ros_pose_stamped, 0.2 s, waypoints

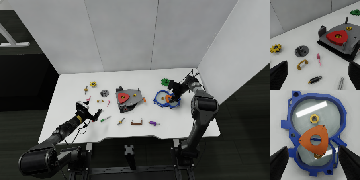R 379 -298 79, 12 32 -94, 92 -39 -2, 79. L 272 223 159, 78 -43 -45, -53 -84 -12, 97. Camera -154 -43 970, 56 1 -83, -2 -100 -2
right_pose: {position: {x: 0.3789, y: -0.2979, z: 0.0791}, orientation: {x: -0.821, y: -0.544, z: -0.141, w: 0.103}}
right_gripper: {position: 0.0790}
left_pose: {position: {x: 0.2717, y: 0.2233, z: 0.1588}, orientation: {x: 0.807, y: -0.268, z: 0.518, w: 0.095}}
left_gripper: {position: 0.0965}

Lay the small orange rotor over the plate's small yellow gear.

right_pose: {position: {x: 0.3814, y: -0.2923, z: 0.0615}, orientation: {x: -0.821, y: -0.543, z: -0.142, w: 0.102}}
right_gripper: {position: 0.0780}
left_pose: {position: {x: 0.2720, y: 0.2234, z: 0.1587}, orientation: {x: 0.807, y: -0.267, z: 0.518, w: 0.095}}
left_gripper: {position: 0.0966}
